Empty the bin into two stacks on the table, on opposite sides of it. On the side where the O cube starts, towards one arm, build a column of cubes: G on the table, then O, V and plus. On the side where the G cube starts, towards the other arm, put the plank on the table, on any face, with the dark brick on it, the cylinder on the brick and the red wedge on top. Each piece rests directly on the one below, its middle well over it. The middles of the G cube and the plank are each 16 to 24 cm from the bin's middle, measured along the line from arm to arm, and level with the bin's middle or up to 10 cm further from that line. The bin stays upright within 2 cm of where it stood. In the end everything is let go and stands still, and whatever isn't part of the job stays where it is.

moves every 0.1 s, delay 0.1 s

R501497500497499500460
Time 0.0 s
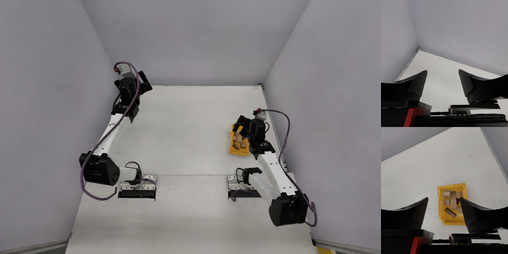C561 R574707364507552585595523479093 L429660404482519597595476522093

R501494499495499499460
R502495496488498498466
R503493495484497498492
R505494493481496497495
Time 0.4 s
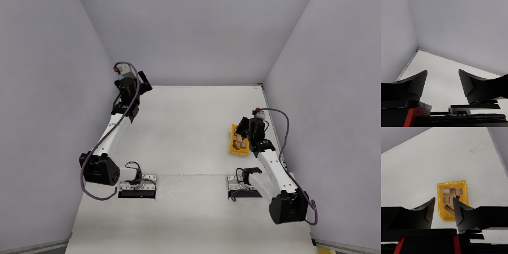C561 R574708363506559581595521478050 L429660404482519597595476522093

R505500489478495496500
R504505485475494495500
R504506484474494495500
R505505483474494495500
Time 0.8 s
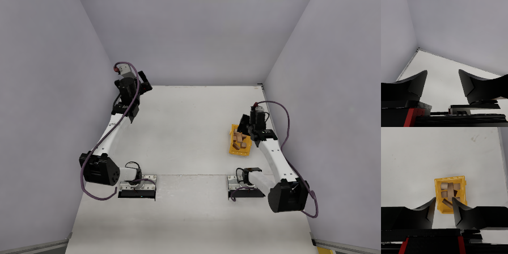C561 R574709361504574567597514478047 L429660404482519597595476522093

R506504482475495496500
R506504481475495496500
R506504481475494496500
R506503482475494496500
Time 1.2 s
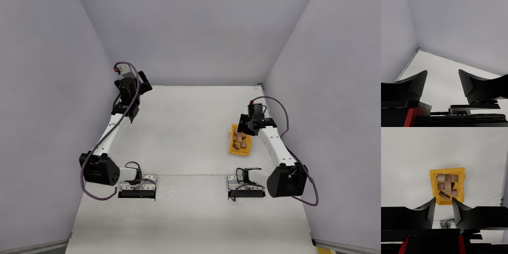C561 R575711358505588546598506479047 L429660404482519597595476522093

R506502482476494496500
R505500485482495497500
R505500486486496497500
R505500487489497497500
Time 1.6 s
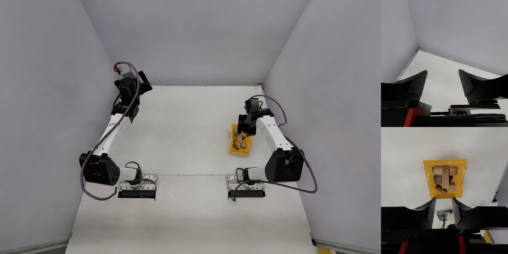C561 R575714355505596527599499483047 L429660404482519597595476522093

R504500489490497497500
R504500491491498498500
R504498494494498498500
R504496496496498498500
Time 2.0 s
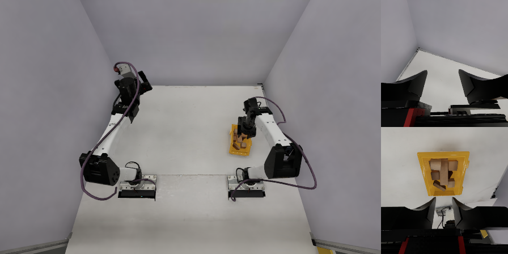C561 R576716352506598518599497484047 L429660404482519597595476522093

R503494498498498498500
R503494499
R503494500
R503494500
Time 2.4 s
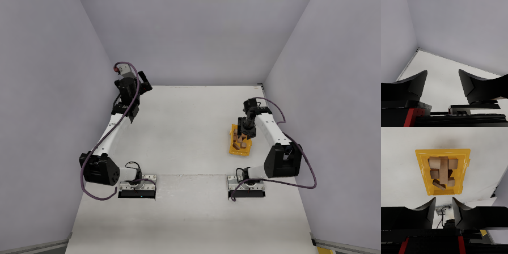C561 R576716351506598516599496485047 L429660404482519597595476522093

R503495500
R503497499
R503499498
R502500499
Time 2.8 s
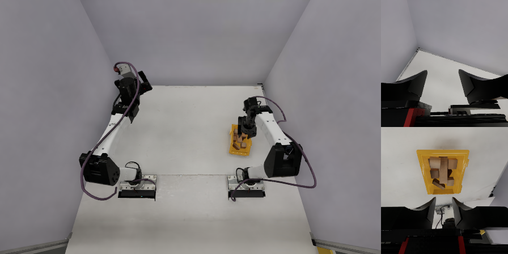C561 R576714351507599516599496486047 L429660404482519597595476522093

hold
hold
hold
hold
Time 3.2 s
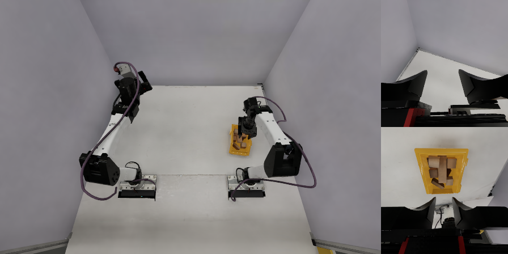C561 R576714351507599515599495487047 L429660404482519596595476522093

R501512504
R502524506501501502500
R503535509
R504540509
R502532508
R500527508502500503500
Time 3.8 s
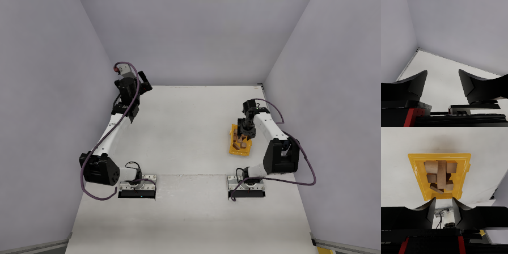C561 R578722353508599514599494486047 L429660404482519596595476522093

R499524505503500503500
R499522502502500503500
R498522499
R498519499
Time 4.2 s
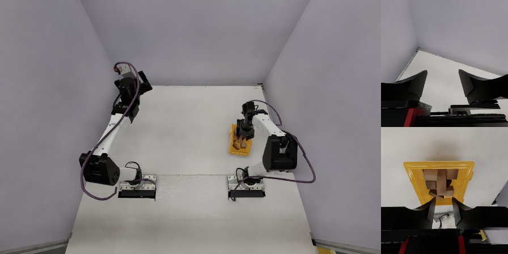C561 R578727355508598516599494486047 L429660404482519596595476522093

R498518498
R498517497
R498517497
R498516496
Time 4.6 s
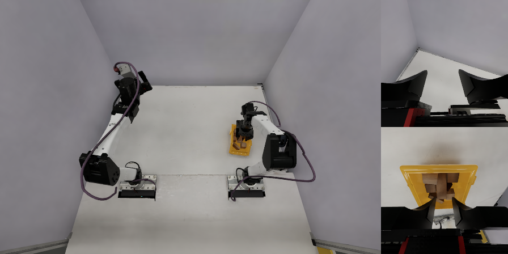C561 R578730355508598517599495486047 L429660404482519596595476522093

R497515497499500502500
R497513498499500501500
R497511498
R497509497
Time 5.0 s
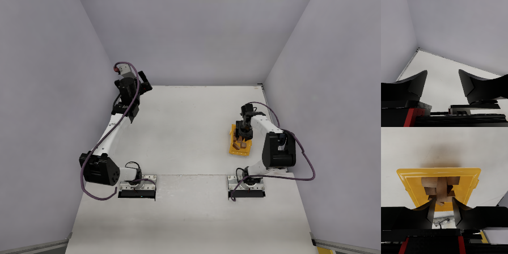C561 R578733356508598516599494486047 L429660404482519596595476522093

R498507497
R498507496
R498506495
R498505496
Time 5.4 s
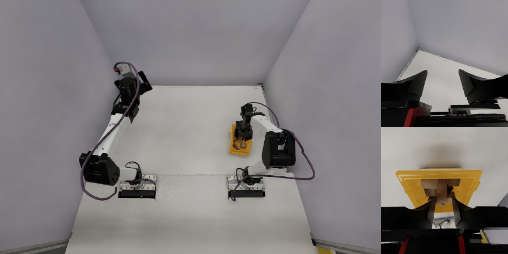C561 R578734356508598517599495486047 L429660404482519596595476522093

R498502498
hold
hold
hold
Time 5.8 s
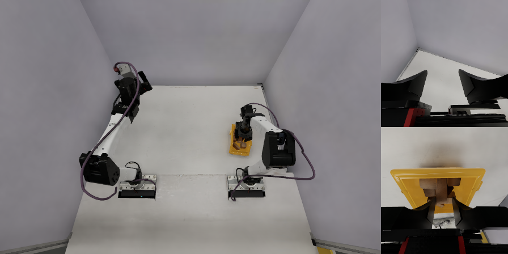C561 R578734355508598516599495486047 L429660404482519596595476522093

hold
hold
hold
hold
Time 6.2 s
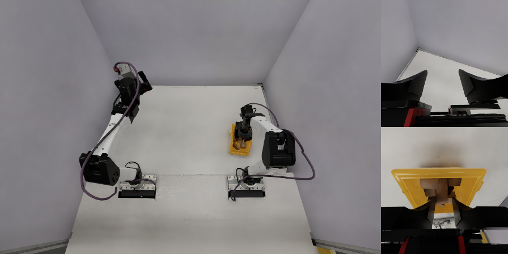C561 R578735355507598516599495486047 L429660404482519596595476522093

R498500500
R496500500500499500500
R496500500
R496500500
R498500500500500500472
R498500500500500500472
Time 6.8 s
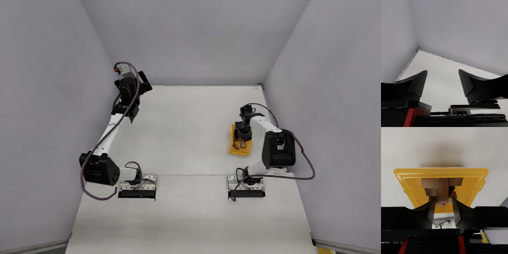C561 R577735355507598516599495487043 L429660404482519596595476522093

R499500500500500500480
R499500500500500500489
R499500500500500500489
R499500500500500500489
R499497500
R500494500
R500494500
R500494500
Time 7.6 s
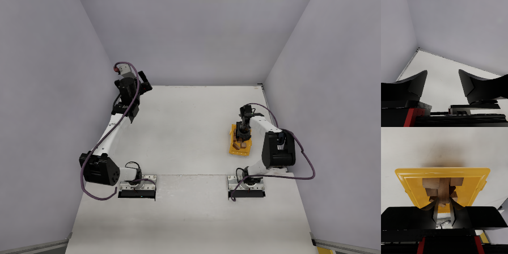C561 R577735355507598516599496486030 L429660404482519596595476522093

R500494500
R500494500
R501494500
R500494500
R499495491499499500490
R498495482498499501490
R497493479
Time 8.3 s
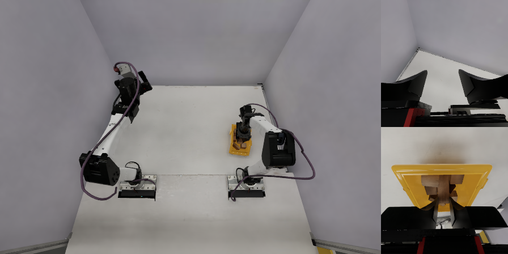C561 R577734354507599514599495487030 L429660404482519596595476522093

R497493476
R497487479501500500490
R498480484502501500490
R499464489
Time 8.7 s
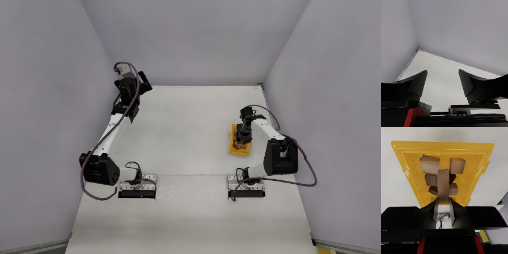C561 R576730348506599515599496487030 L429660404482519596595476522093

R500450491
R500438495
R500433496
R513445496501501499490
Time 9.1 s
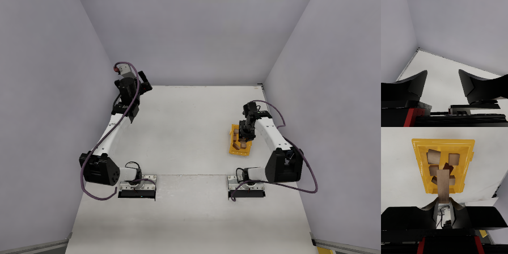C561 R575715348506598518599497487030 L429660404482519596595476522093

R526457497501503500490
R536485502502504499490
R541506507503503499490
R539520514505501499490
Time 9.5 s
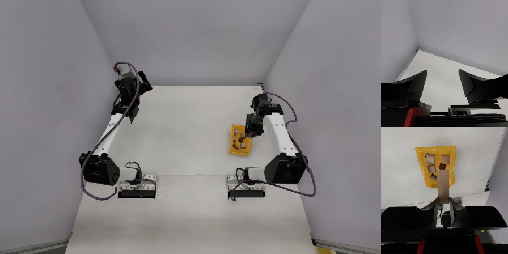C561 R582702348507598520598497480030 L429660404482519596595476522093

R529522515505498499490
R530524519507498499490
R533525524508498499490
R539529526508500499490
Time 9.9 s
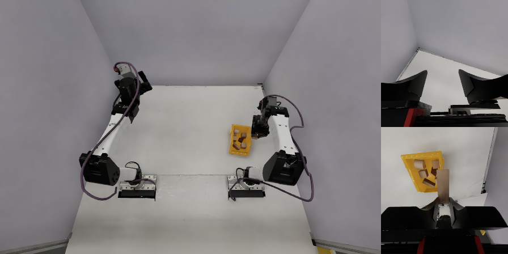C561 R590707349508597522597498477030 L429660404482519596595476522093

R531524522507499499490
R532522523509499499490
R534521524511499499490
R540523525511501498490
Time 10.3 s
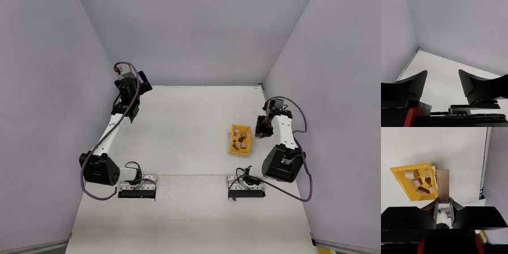C561 R599713353508596526597499474030 L429660404482519596595476522093

R544527526511501498490
R544527528512500498490
R543525528513500498490
R540529526513500497490
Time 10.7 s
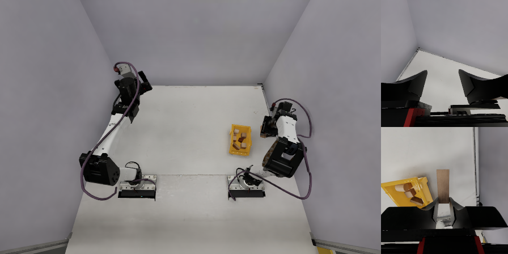C561 R610720358509594532595501469030 L429660404482519596595476522093

R535535524513500497490
R529535520512499497490
R522535516510499497490
R516529514509499496490
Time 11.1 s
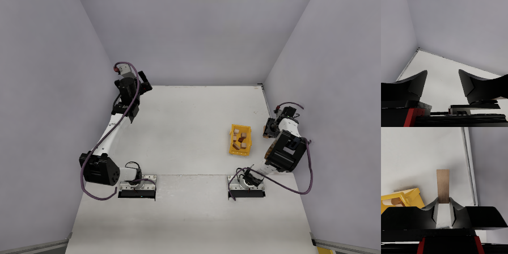C561 R618730361510592538594504466030 L429660404482519596595476522093

R512525513509499496490
R510520511508499496490
R509517510507499497490
R509515509506499497490
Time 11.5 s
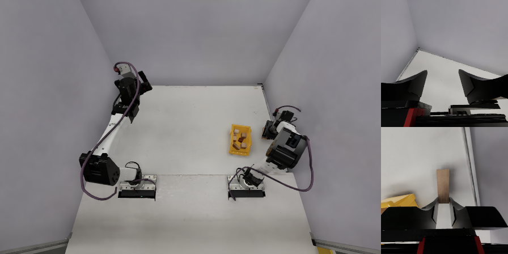C561 R619737363511590541594504466030 L429660404482519596595476522093

R508512507505499498490
R509503509505499496490
R510493511507499495490
R510492511506499495490
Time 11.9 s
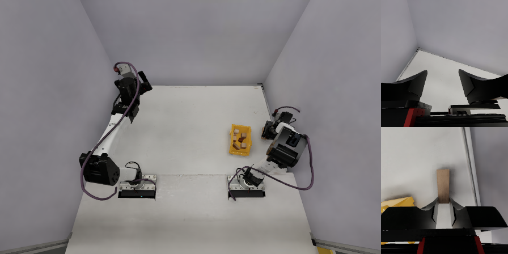C561 R620738364512590543594504466030 L429660404482519596595476522093

R510493510506499495490
R509493510506499495490
R510493509506499495490
R510493509506499495490
R510493509506499495490
R508494508505499496490
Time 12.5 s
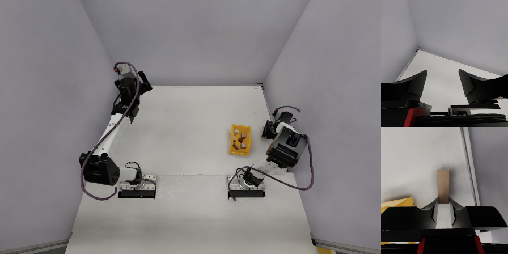C561 R621738365513589544594504466030 L429660404482519596595476522093

R506495505504499497490
R504498502
R502500499
R500502497
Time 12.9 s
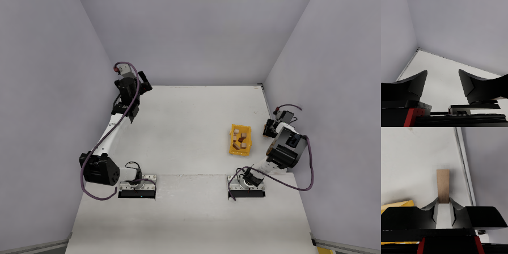C561 R623736367516586548594501467030 L429660404482519596595476522093

R499503497
R498502498
R498501499
R498501499
R498501499
R499501499
R499501499
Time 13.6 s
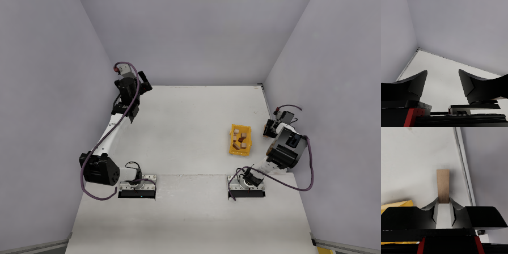C561 R623737367515586549594502467030 L429660404482519596595476522093

R499501499
R499506498
R499510498
R499514497
R501516499500501501490
R502512502
R503510503
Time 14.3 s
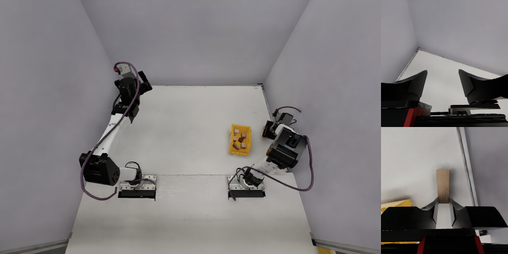C561 R622739365515587548594502467030 L429660404482519596595476522093

R502508503
R501507502
R501508501
R500508501
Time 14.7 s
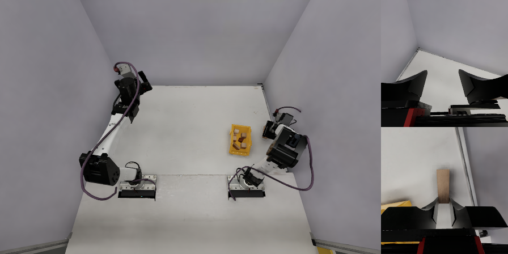C561 R622739366515586549594502467030 L429660404482519596595476522093

R500509501
R500507500
R500504501
R500503501
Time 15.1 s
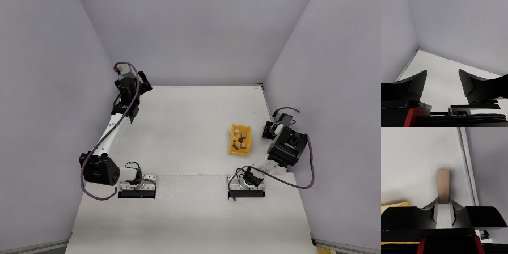C561 R622741366515586548594503467030 L429660404482519596595476522093

R500503500500501500518
R500503500500501500518
R499502499499500501515
hold
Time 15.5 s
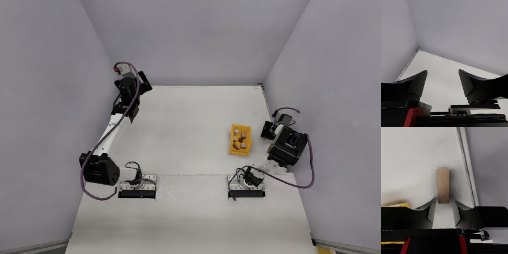C561 R623742366515586549594502467046 L429660404482519596595476522093

hold
hold
hold
R501479500502500499500
R502458500504500497500
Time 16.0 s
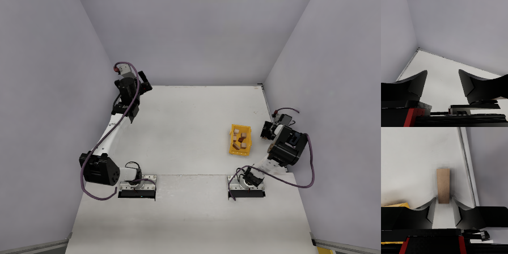C561 R622742366514586548594503467046 L429660404482519596595476522093

R501439498504500497500
R502423499505500496500
R494420496504496496500
R482428488501493499500
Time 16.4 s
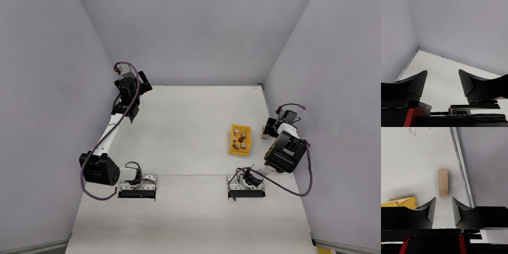C561 R623728366517584551594502467046 L429660404482519596595476522093

R466457479497486501481
R455479475496480502481
R459495478496481502486
R456500481497477502500
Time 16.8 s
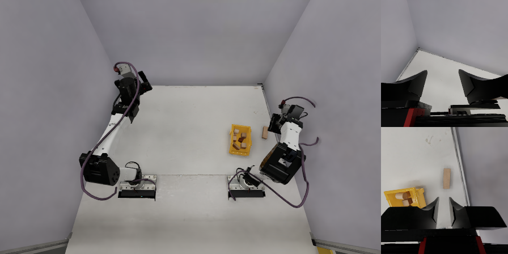C561 R617713362513583554597501475028 L429660404482519596595476522093

R455500482498475501500
R451498483500471500500
R448495483502469499500
R449494483503469499500
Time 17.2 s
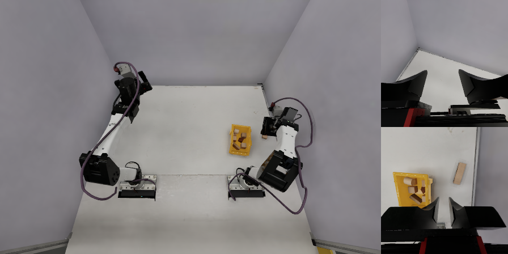C561 R605713358500584554600502496028 L429660404482519596595476522093

R450495483502469500500
R450496483502469500500
R450497482501469500500
R450498480501469500500
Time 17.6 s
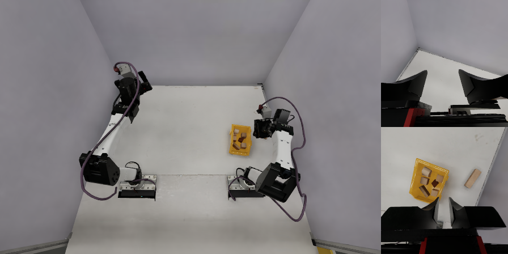C561 R592711355486582555597501524028 L429660404482519596595476522093

R450498479501470500500
R452499479501470501500
R455501480501472501500
R466502484501478501500
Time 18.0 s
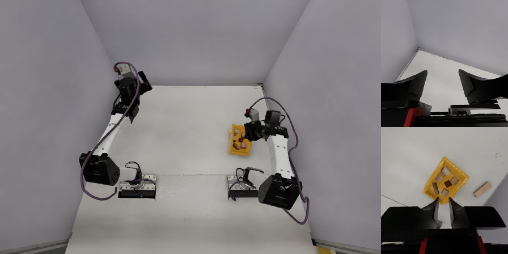C561 R578709351471581551587499550028 L429660404482519596595476522093

R477510489500483501500
R486515493499487501500
R490519496499488500500
R491517499500488500500
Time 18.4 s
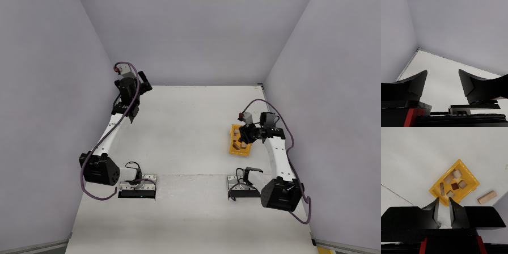C561 R573712348464581546579500562028 L429660404482519596595476522093

R492514502501489500500
R493508502502491501500
R493507502502493501500
R493508501502495501500
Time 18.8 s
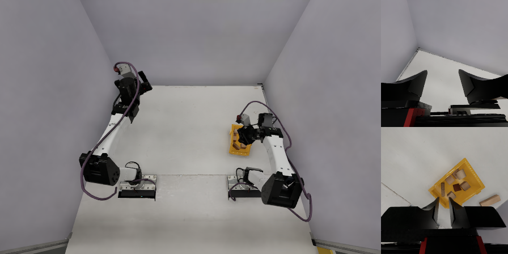C561 R572716348461582542575501567028 L429660404482519596595476522093

R494509500502496501500
R495509499501497501500
R496508500
R496505501501498501500
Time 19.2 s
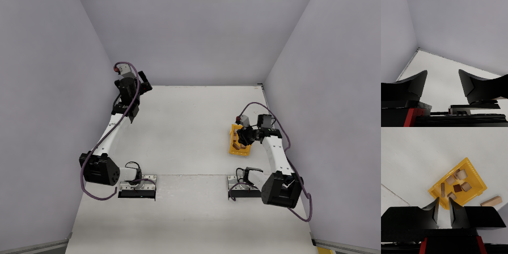C561 R572718348461582542574501567028 L429660404482519596595476522093

R496504500501498501500
R495503500501497501500
R495502499501497501500
R495502499501497501500
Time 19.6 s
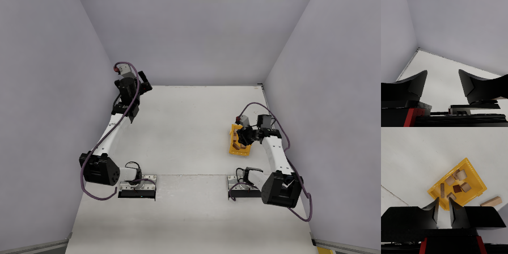C561 R572719348461582543574500567028 L429660404482519596595476522093

R495502498500497501500
R496501498
R496500499
R497500500
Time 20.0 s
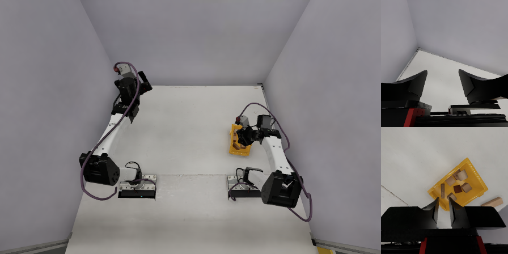C561 R572719348460581542574501568028 L429660404482519596595476522093

R498500499
hold
hold
hold
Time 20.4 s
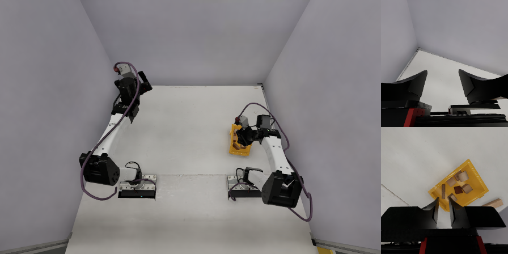C561 R571719348459581542573501569028 L429660404482519596595476522093

R499511501
R499522502500501500500
R498532504
R498532506
R500522510502502500500
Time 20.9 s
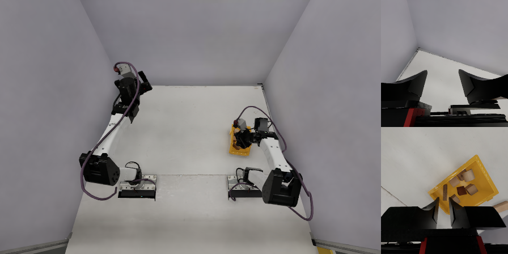C561 R570726347458582539572503570028 L429660404482519596595476522093

R500515512504503500500
R501512512504504500500
R501510509503504500500
R501506507501503500500
